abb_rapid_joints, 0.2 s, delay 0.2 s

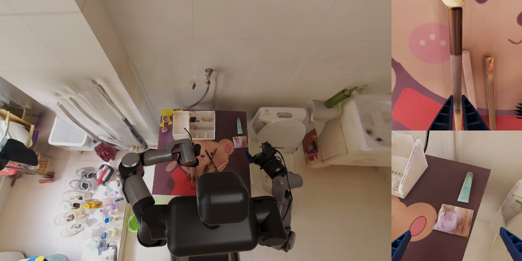R joints 17 -22 -32 -143 122 -72 72, 343 -301 166, 78 25 -57, 29 -96 -2, 101. L joints -70 43 -71 -109 72 85 19, 292 82 42, -2 2 -100, -17 -99 -1, 9. Camera 36 49 1273, 37 -2 -93, -7 -100 -1
T_ROB_R: MoveAbsJ [17.1,-21.9,-31.9,-143.0,122.3,-71.7,71.5], vmax, fine, tool0;
T_ROB_R: g_MoveTo 101.0;
T_ROB_L: MoveAbsJ [-69.8,43.0,-70.9,-109.4,72.4,85.4,19.3], vmax, fine, tool0;
T_ROB_L: g_MoveTo 8.7;

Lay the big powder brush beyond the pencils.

T_ROB_L: MoveAbsJ [-59.5,56.5,-68.6,-127.1,63.9,84.0,9.6], vmax, fine, tool0;
T_ROB_L: g_MoveTo 0.0;
